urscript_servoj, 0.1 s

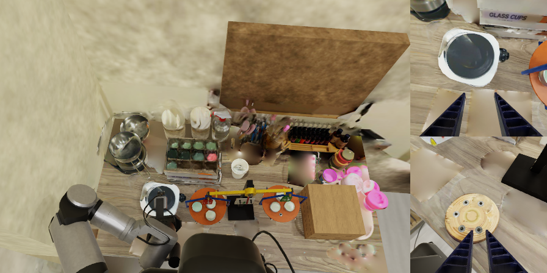R joints 2 -64 63 -125 37 29 -21, 213 -131 34, 59 49 -64, 64 -77 0, 21. L joints -76 54 -100 -140 25 91 -35, 311 154 132, 57 8 -82, 14 -99 0, 46. Camera 31 14 1301, 48 1 -88, 7 -100 2
servoj([0.0365, -1.1088, 1.1018, -2.1781, 0.6470, 0.5064, -0.3676]) # right
rq_move(204) # right
servoj([-1.3229, 0.9429, -1.7459, -2.4469, 0.4347, 1.5894, -0.6140]) # left
rq_move(142) # left

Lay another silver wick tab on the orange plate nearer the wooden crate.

servoj([0.0284, -1.0919, 1.1042, -2.1552, 0.6442, 0.4967, -0.3690]) # right
rq_move(203) # right
